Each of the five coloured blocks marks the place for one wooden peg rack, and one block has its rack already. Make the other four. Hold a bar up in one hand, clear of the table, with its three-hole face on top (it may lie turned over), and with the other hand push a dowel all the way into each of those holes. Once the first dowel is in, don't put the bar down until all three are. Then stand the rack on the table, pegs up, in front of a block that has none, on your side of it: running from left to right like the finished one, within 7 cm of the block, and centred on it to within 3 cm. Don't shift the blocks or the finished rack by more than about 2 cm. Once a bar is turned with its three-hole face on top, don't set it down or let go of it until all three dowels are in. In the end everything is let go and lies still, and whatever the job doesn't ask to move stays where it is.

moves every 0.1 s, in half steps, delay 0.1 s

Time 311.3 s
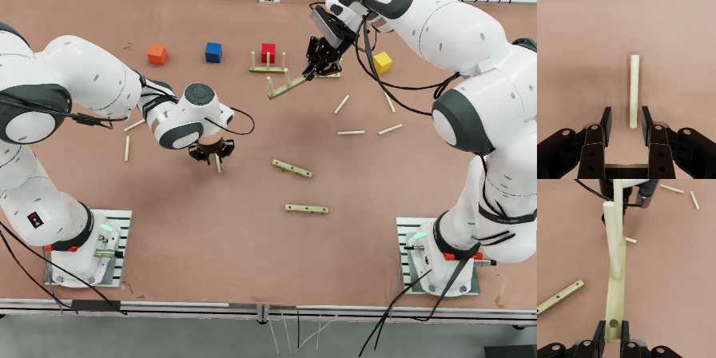C566 R530733434446578470452500588017e597634347 L461785390500600499598501519034e397631348

L514530514
L514530514
L514526512
L514524512
L516522512
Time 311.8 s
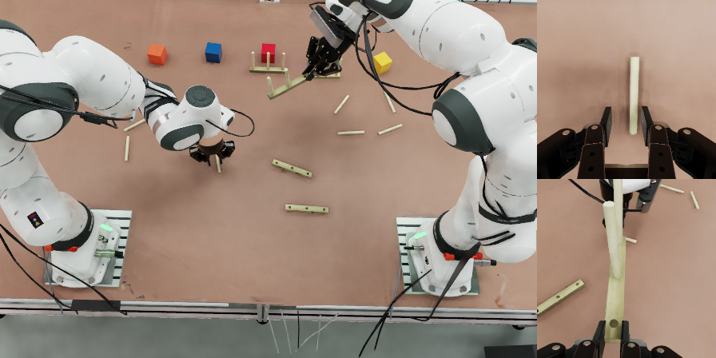C566 R530733434446578470452500588017e597634347 L461787390500600499598501519034e399632350

L516520512
L516520512
L514520512
L514520512
L514520510
L514520510
L514520510
L514518510
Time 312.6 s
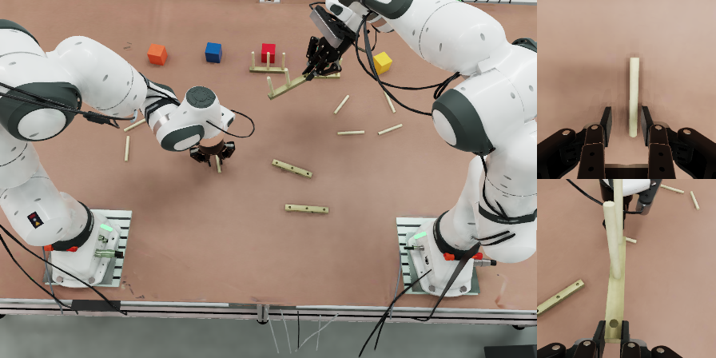C566 R530733434446578470452500588017e597634347 L461788391500600499598501519034e400632351

L514518510
L514516510
L514516512
L514516512
L514516510
L514516510
L514516510
L514516510
L514516510
L514516510
L510514508
L506510504
L502504502
